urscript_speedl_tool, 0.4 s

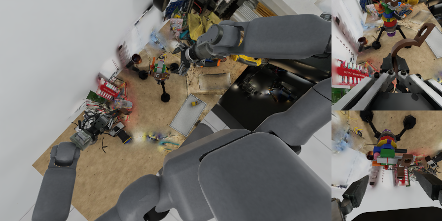R 33 767 311, -53 84 7, -3 7 -100, 88. L -227 838 101, 53 54 65, 70 16 -70, 7. Camera 1094, 0 99 12, 100 0 0

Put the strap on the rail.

speedl(in_tool([0.000, 0.000, 0.000, 0.00, 0.00, 0.00]), a=5) # right
rq_move(0) # right
speedl(in_tool([0.083, -0.064, 0.044, 0.17, 0.07, -0.29]), a=5) # left
rq_move(255) # left
